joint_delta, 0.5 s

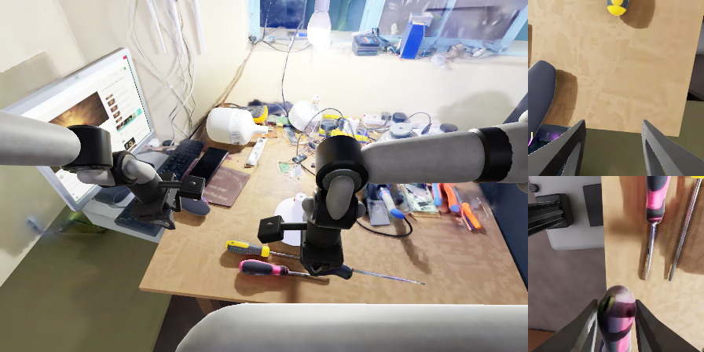R joints -62 34 -84 -122 57 77 -5, 293 -35 135, -12 1 -99, 98 -12 -12, 30. L joints -85 58 -110 -90 26 3 -41, 404 268 131, 1 -22 -98, -100 4 -2, 45. Torso joints 652. Base. Camera 64 61 617, 70 1 -72, 1 -100 0

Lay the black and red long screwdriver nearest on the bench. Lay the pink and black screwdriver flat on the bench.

R514358488621634489637470 L523516536588500424437501 B500500500
